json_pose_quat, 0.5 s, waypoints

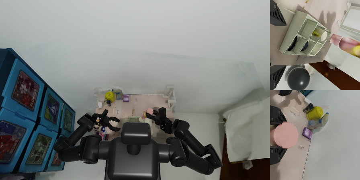R 341 -126 265, 60 50 -63, 47 -85 -23, 43. L 260 128 111, -9 -87 -49, -89 -15 43, 89. Camera -82 7 1464, 47 0 -88, 3 -100 2
{"right": {"position": [0.341, -0.126, 0.265], "rotation": [0.206, -0.884, -0.176, -0.381], "gripper": 0.043}, "left": {"position": [0.260, 0.128, 0.111], "rotation": [0.449, 0.723, -0.472, 0.232], "gripper": 0.089}}

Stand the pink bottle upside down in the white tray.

{"right": {"position": [0.325, -0.138, 0.241], "rotation": [0.100, -0.893, -0.246, -0.364], "gripper": 0.000}, "left": {"position": [0.215, 0.135, 0.076], "rotation": [0.297, 0.667, -0.666, 0.155]}}
